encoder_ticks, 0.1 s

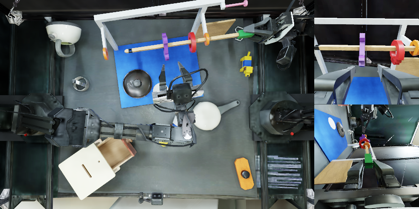R joints -96 7 42 81 99 132, 270 -276 226, -14 99 1, 3 -1 100, 20. L joints -5 46 -38 78 102 -103, 162 -51 216, 97 15 -17, 15 -99 1, 40. Camera 3 -10 870, 6 1 -100, 0 -100 -1
953,2130,2521,2973,3176,3550,20,1996,2575,1611,2932,3204,881,40

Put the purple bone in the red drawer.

932,2131,2513,2947,3188,3546,7,1996,2575,1611,2932,3204,881,40
